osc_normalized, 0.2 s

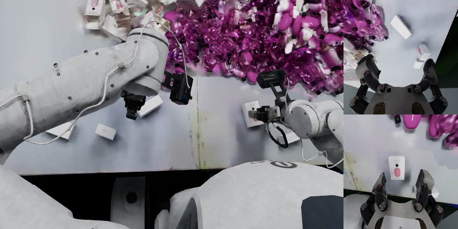R 280 -196 60, 25 5 -97, 20 -98 0, 85. L 313 197 153, 2 2 -100, -97 23 -1, 120. Camera 147 212 852, 15 -15 -98, -3 -99 14

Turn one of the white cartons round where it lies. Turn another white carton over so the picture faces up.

[0.002, -0.001, 0.001, 0.000, 0.000, 0.000, -0.40, -0.023, -0.063, -0.062, 0.113, -0.034, -0.190, -1.00]
